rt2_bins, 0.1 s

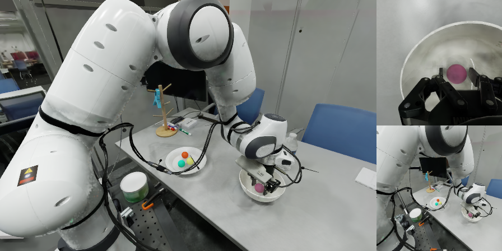R 580 -66 27, 0 0 -100, 4 100 0, 57. Camera 92 -326 625, 44 75 -49, 84 -54 -6

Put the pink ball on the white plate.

0 128 128 128 128 128 128 92
